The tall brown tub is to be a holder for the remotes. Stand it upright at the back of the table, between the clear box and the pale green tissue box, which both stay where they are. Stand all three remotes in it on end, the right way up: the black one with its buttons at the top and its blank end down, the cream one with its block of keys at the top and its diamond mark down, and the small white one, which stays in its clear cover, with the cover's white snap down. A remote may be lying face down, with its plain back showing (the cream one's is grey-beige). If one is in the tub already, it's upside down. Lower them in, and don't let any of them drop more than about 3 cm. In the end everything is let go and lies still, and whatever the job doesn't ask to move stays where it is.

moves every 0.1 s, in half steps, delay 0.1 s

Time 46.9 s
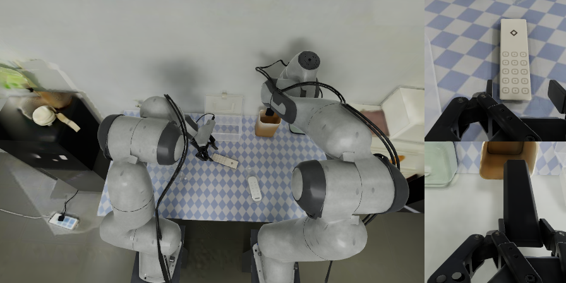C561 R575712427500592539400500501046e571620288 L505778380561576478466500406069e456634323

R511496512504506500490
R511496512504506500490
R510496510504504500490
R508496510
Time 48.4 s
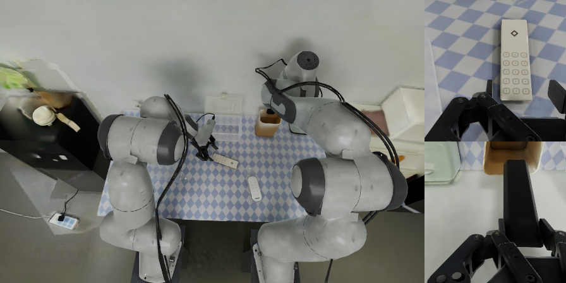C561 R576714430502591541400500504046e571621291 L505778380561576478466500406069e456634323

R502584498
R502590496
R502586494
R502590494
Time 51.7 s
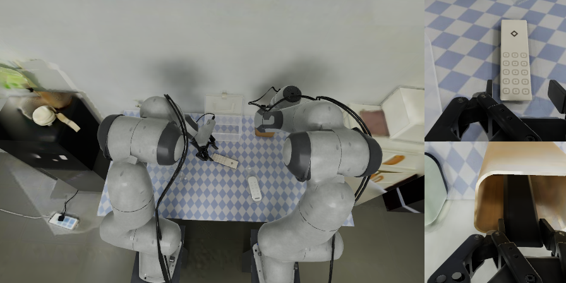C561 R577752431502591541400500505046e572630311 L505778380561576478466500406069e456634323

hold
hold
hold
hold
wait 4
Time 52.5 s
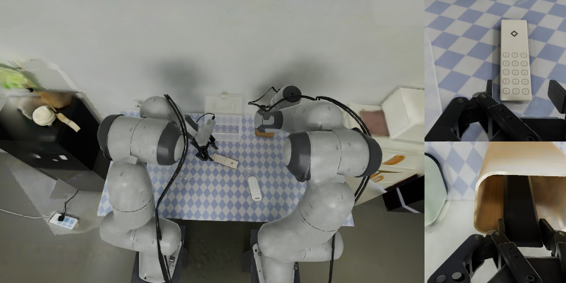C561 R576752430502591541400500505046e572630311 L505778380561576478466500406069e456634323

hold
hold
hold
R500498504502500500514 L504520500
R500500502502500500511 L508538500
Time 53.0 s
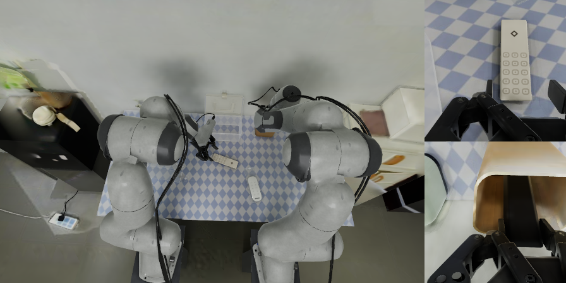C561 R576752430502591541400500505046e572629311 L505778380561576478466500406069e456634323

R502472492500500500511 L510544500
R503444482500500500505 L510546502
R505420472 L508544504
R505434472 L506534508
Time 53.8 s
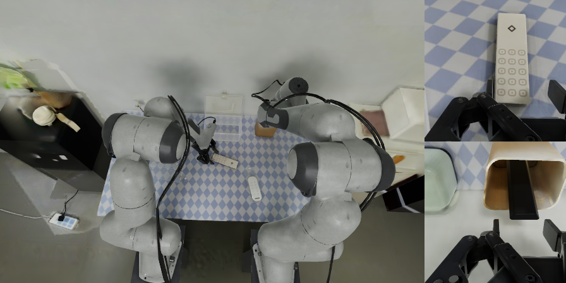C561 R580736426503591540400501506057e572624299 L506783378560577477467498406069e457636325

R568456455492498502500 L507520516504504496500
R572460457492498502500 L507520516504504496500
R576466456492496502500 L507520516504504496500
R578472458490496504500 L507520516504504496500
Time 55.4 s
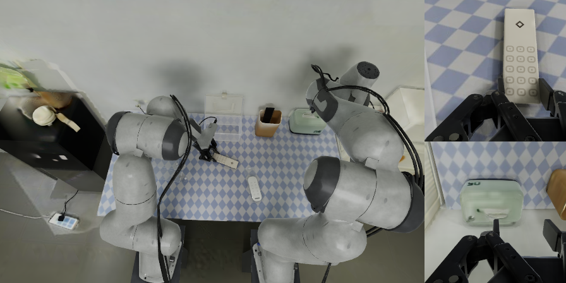C561 R623717406502597524400500505057e577620285 L507786380561576478465500406045e457639328

R566480489494496504500 L496498494
R556484493496496504500 L496498494
R550490498496496504500 L496498494
R542494502 L496498494
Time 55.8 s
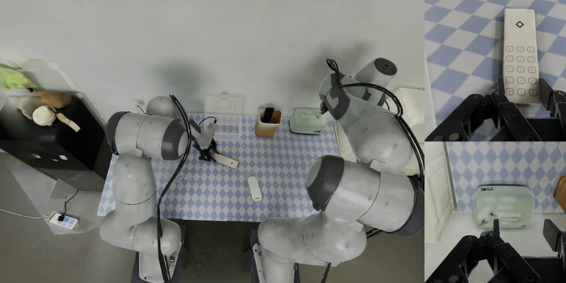C561 R631713402501598521400500505057e578620284 L507786380561576478465500406045e457639328

R536498506 L498498494
R534500508498496504500 L498498496
R531502511
R525504513
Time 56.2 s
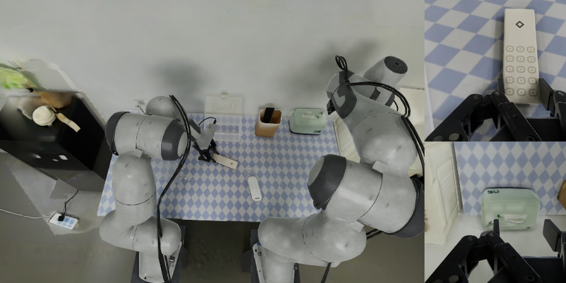C561 R635711400501598519400500505057e579620284 L507786379561576478465500406045e457639328

R523506515
R523506515498496504500
R525506513
R525506513
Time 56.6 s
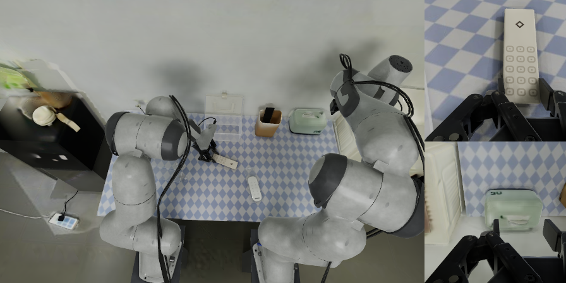C561 R638710399500598518400500505057e579620285 L507786379561576478465500406045e457639328

R521508515
R515508517
R509510518
R507510518
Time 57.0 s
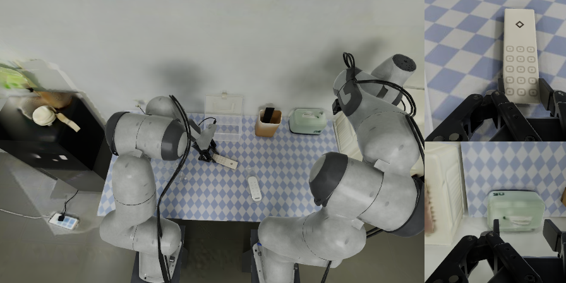C561 R639709399500598518400500505057e580620285 L507786379561576478465500406045e457639328

R507510518
R507510518
R509510516
R507508512
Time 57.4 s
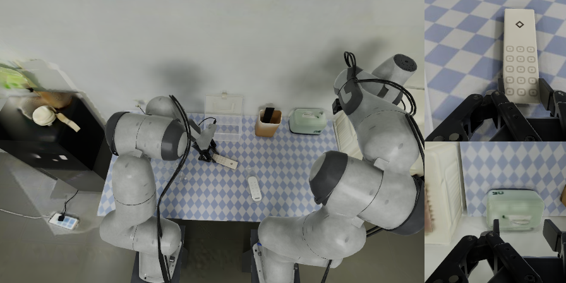C561 R640710400499598519400498504057e580621287 L507786379561576478465500406045e457639328

R502504508
R498500504
R496498502
R496496498
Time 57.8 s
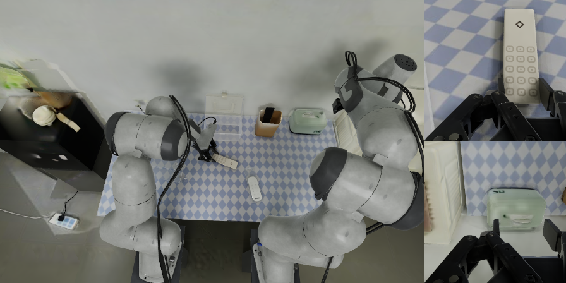C561 R640711401499598518400498503057e581621289 L507786380561576478465501406045e457638328

R498496496
R500498496
R498498496
R498498496
R498498496
R498498496
R498498496
R498498496 L508456506502502504490
L517412511506506506490
L533376522515512511490
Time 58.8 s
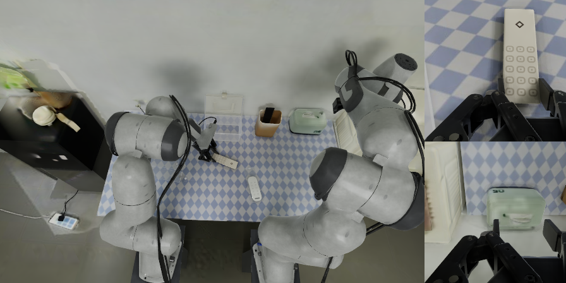C561 R640710401499598519400498503057e581621288 L507783381559577478463502407045e457636325

R498502498 L547354528521516515490
R498504498 L557350529527520521490
R498504498 L562358531531524523490
L564368537533524524490
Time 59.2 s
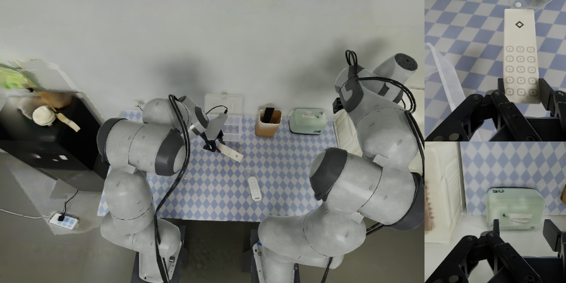C561 R640711401498598518400498503057e581621288 L515761386550585482451510413045e458629313

L564378543535524526490
L566392547535524526490
L568402551535524524490
L570418551535526524490
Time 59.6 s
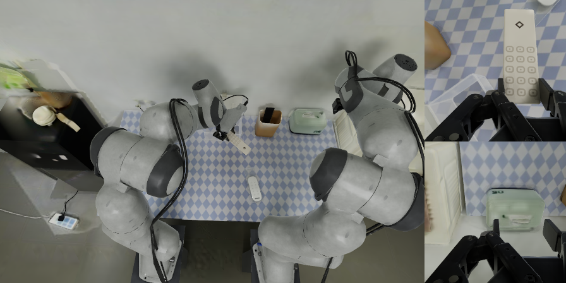C561 R640711401498598518400498503057e581621288 L526742392535593493437518425045e459624303

L572430551535526522490
L576442551535526522490
L580452550535526522490
L582456550535526522490
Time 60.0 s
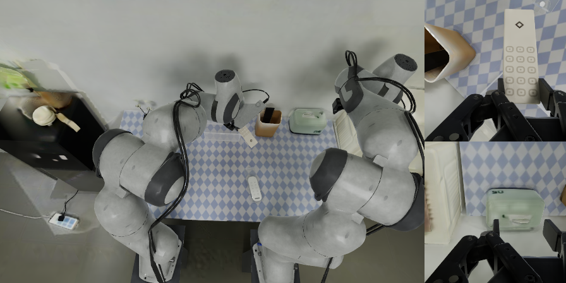C561 R640711401498598518400498503057e581621288 L536730398523597508423523441045e461624300

L585462554535526522490
L587468556535526522490
L587472560535526522490
L587480562535526522490
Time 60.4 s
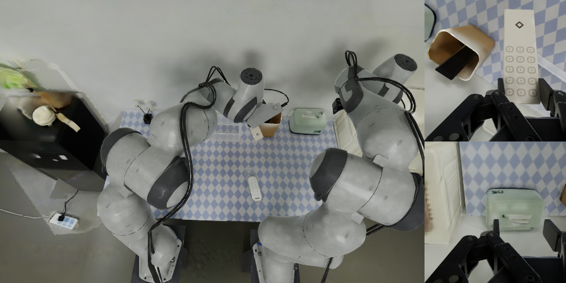C561 R640711401498598518400498503057e581621288 L547722403513596524412522459045e465625301

L585484564535526522490
L583492564535524522490
L581496566535524522490
L579502568535526522490
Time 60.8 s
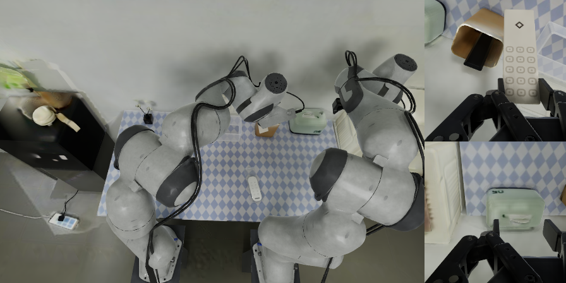C561 R640711401498598519400498503057e581621288 L557717409506591541404516477045e470628303

L577506567533524520490
L559512555525516513490
L552514550521514511490
L546514548521514511490
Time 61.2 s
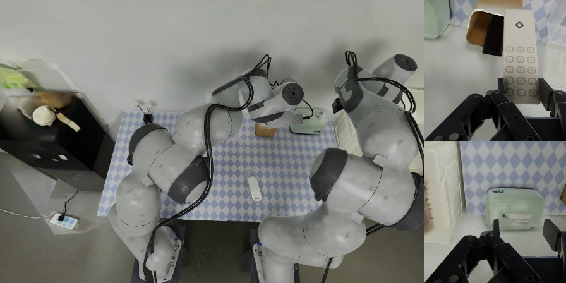C561 R640711401499598519400498503057e581621288 L566715415503584554401509491045e476631306

L544512544519512511490
L540514536514510507490
L538514532512508505490
L531516531510506504490
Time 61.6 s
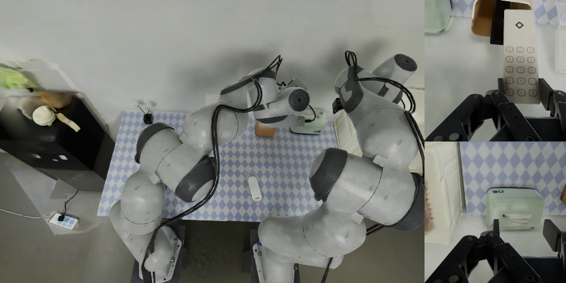C561 R640711401499598519400498503057e581621288 L570714418502579561400504499045e479633308

L529516529510506504490
L527516529510504504490
L525518525508504502490
L525518523506504502490
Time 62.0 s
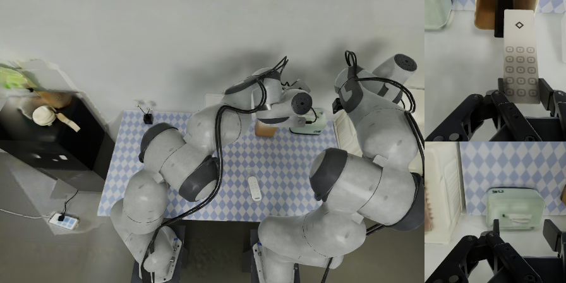C561 R640711401499598519400498503057e581621288 L572713421502576565400500503045e481634308

L525520523506504502490
L521520521
L519520519
L515522515
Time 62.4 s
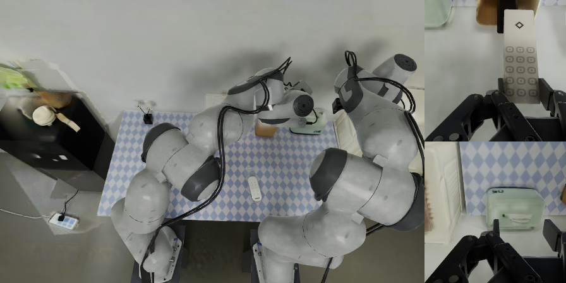C561 R640711401499598519400498503057e581621288 L574713422502574567400499505045e482635309

L513522515
L513522513
L513522513
L511520512
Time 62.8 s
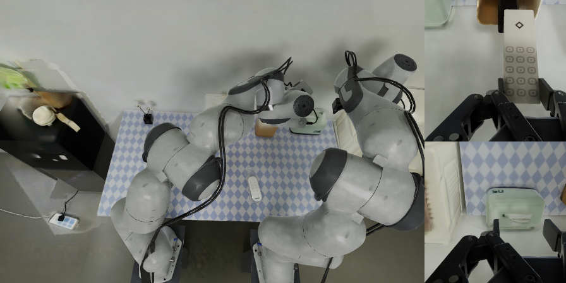C561 R640711401499598519400498503057e581621288 L575714422503574567400499505045e483636309

L508514510
L504506506
hold
L498494500
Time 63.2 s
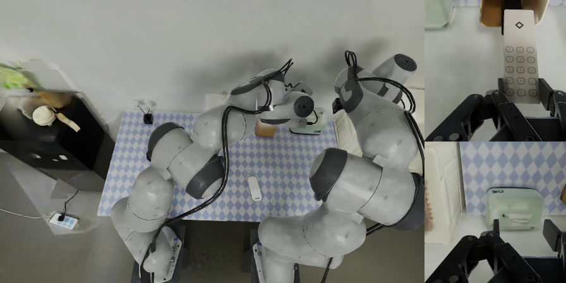C561 R640711401499598519400498503057e581621288 L576717424503574567400499505045e484637311

L496494498
L496498498
L496498496
L496500496
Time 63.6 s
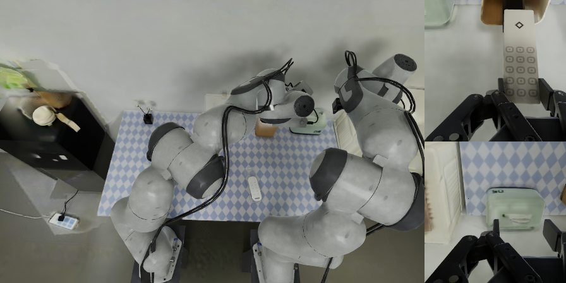C561 R640711401499598519400498503057e581621288 L576716424503574567400500505045e484638311

L496500496
L496500496
L496500496
L496500496
L494530496
L492560498500498502490
L492564498
L498582500
L502590502
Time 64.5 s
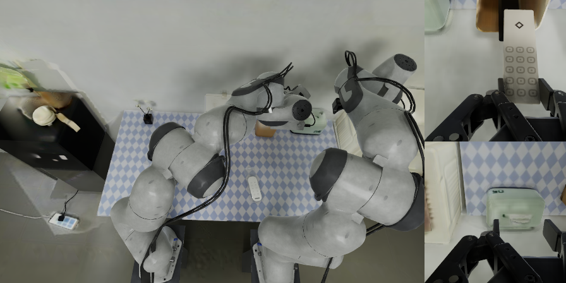C561 R640711401499598519400498503057e581621288 L574722424501574568400499504045e485639312

L506584502
L506590504
L508592504
L508586506
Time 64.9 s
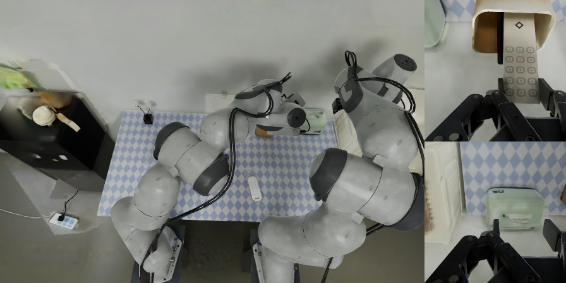C561 R640711401499598519400498503057e581621288 L574736424501574567400498504045e488643314

L508578506
L508566506
L510552508
L512542507
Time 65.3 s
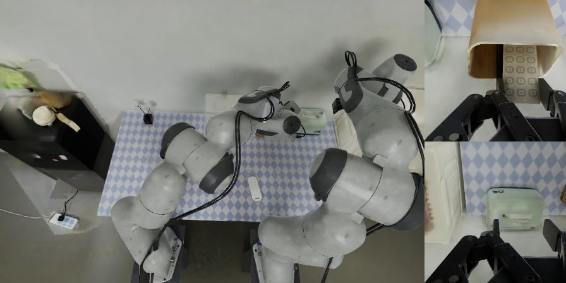C561 R640711401499598519400498503057e581621288 L573747424501574567400498504045e491646317

L512528507
L514524509
L514520509
L515522511
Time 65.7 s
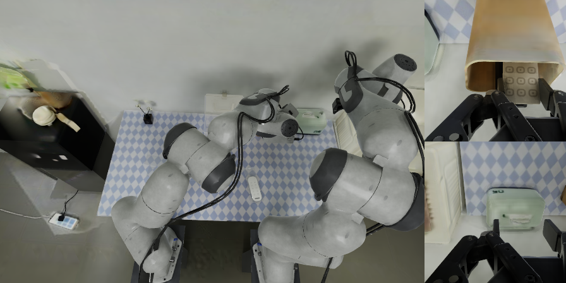C561 R640711401499598519400498503057e581621288 L573750424501575567400498504045e492648317

L515522511
L515520511
L514518509
L514518509
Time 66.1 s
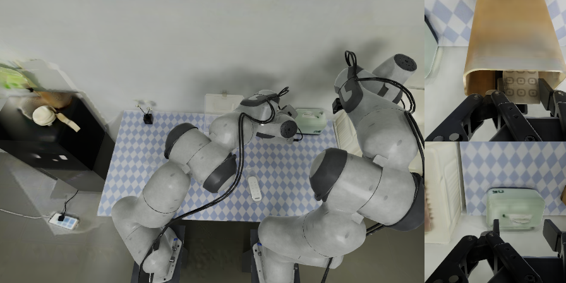C561 R640711401499598519400498503057e581621288 L573753424501575567400498503045e493649318

L514512509
L516510509
L516506509
L514504509
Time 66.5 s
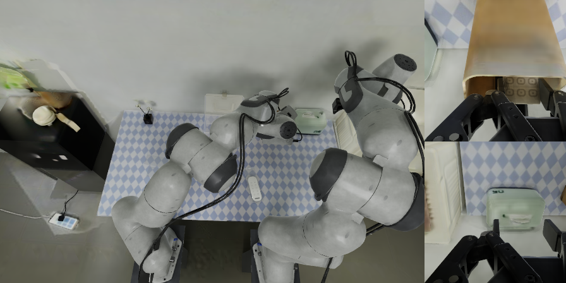C561 R640711401499598519400498503057e581621288 L573754424501575567400498504045e493650318

L514504509
L512504509
L512506507
L508506506
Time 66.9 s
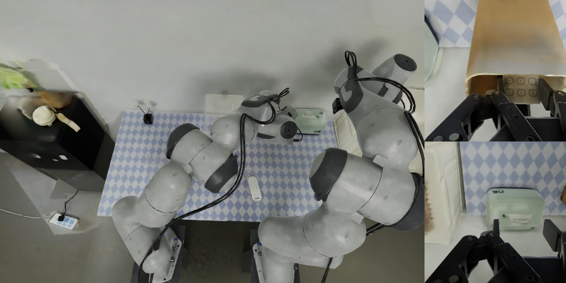C561 R640711401499598519400498503057e581621288 L574754425502574567400499504045e494651318

L506504504
hold
hold
hold
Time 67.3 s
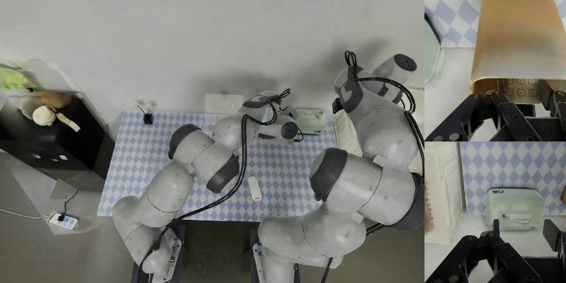C561 R640711401499598519400498503057e581621288 L575755425502574568400499504045e495652319

L498498498
L498498498
L498498498
L498498498
L498498498
L498498498
L498498498
L498498498500498500514
L498498498500498500510
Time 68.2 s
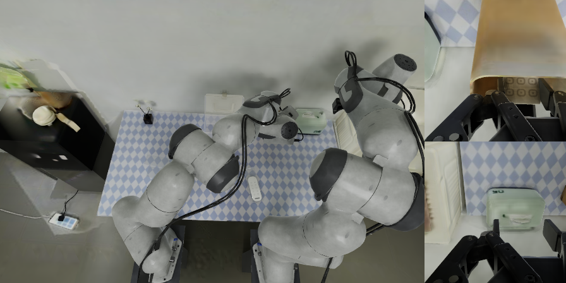C561 R640711401499598519400498503057e581621288 L575755425502574568400499504045e495652319

L498498498500498500510
L498498498500500500505
L498500496
L498500496
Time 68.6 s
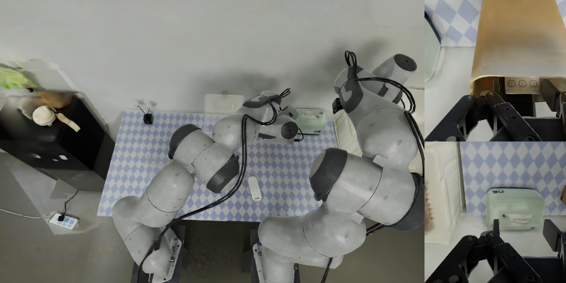C561 R640711401499598519400498503057e581621288 L575755425502574568400499504055e495652319

L496500496
L498500496
L498500496
L496500496
L496500496
L495464472
L494430448498498500500
L487426429490496500500
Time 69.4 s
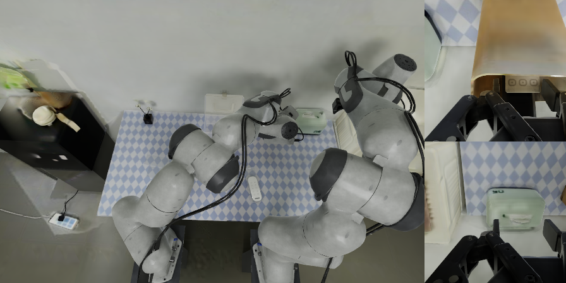C561 R640711401499598519400498503057e581621288 L576753425502573568400500504055e494650318

L474434415480494501500
L460468408468492503500
L450498410458494504500
L444528412452494504500
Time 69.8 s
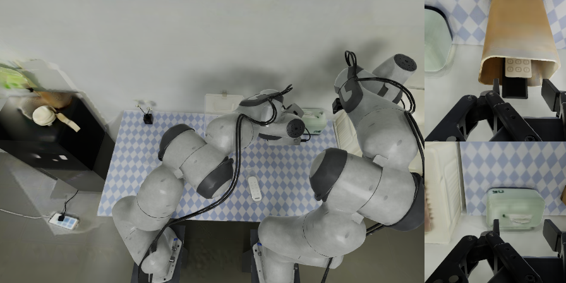C561 R640711401499598519400498503057e581621288 L575744414502578562400502500055e489642313

L442546417448494504500
L446556416446494502532
L452556414446494500532
L465540432460498502530
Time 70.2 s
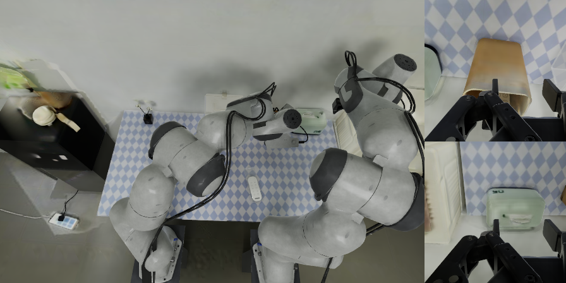C561 R640711401499598519400498503057e581621288 L568751401499592538400502493067e484639313

L469536431460500500520
L470538423458500500510
L475532431464500500500
L471534429462500498500
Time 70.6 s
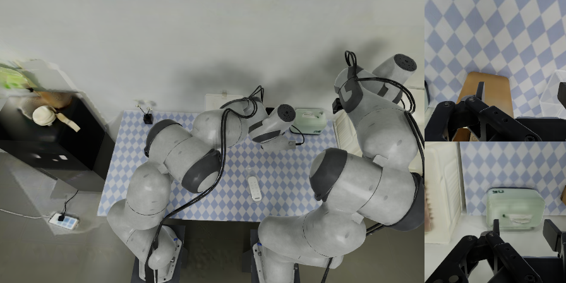C561 R640711401499598519400498503057e581621288 L564757391498598520401501489087e481638315

L471538425460500496500
L473532431462500496500
L469536429462500496500
L469538425460500494500
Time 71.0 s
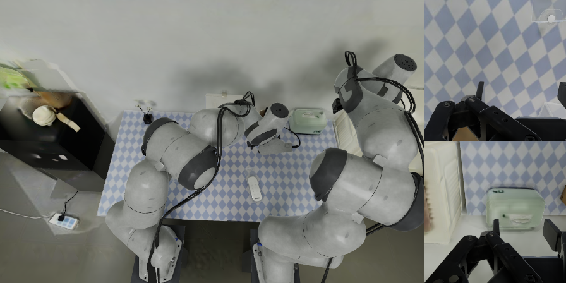C561 R640711401499598519400498503057e581621288 L560763383499600505401500486087e479638316

L473536429462502494500
L475538431464502494500
L477538437466500492500
L483536441468500491500
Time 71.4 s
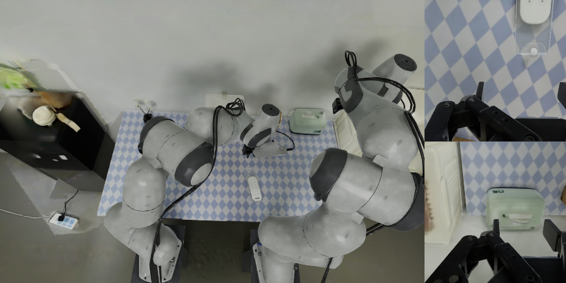C561 R640711401499598519400498503057e581621288 L555769371501599487401499483087e477638318

L490528456474502493500
L494524464478502493500
L499520470480502493500
L501518472480502491500
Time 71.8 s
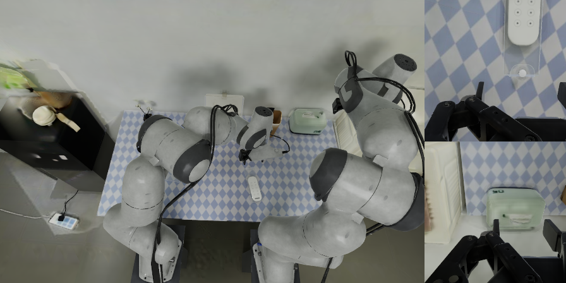C561 R640711401499598519400498503057e581621288 L551773365502597477402498481087e475639320

L501514476482504491500
L501512480484504491500
L505508484486504493500
L505508484486504493500
